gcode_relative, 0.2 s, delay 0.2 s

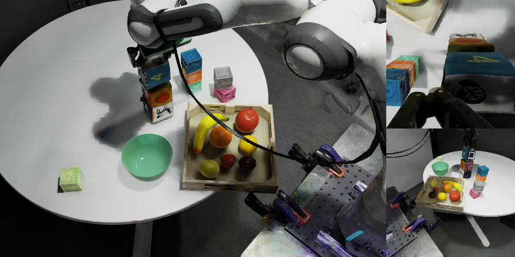R 718 51 226, -1 0 -100, 37 93 -1, 71. Camera 85 590 1110, 37 -42 -83, -75 -66 0

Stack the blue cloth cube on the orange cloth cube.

G91 G1 X0.2 Y-0.2 Z-1.9 A0.0 B0.0 C0.0 S31.7
